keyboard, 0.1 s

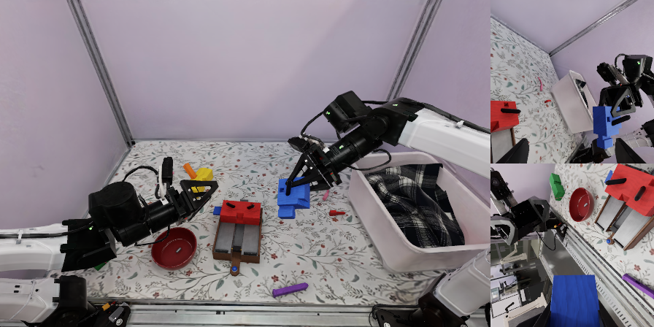R 108 371 364, -79 58 -20, 52 81 29, 36. L -86 390 365, 81 3 59, 33 -85 -40, 78. Camera 649, 0 64 77, 100 1 0

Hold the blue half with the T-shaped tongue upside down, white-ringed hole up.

R> a10 r12 w3 i1 j4 x36 L> d7 r11 s11 e1 l4
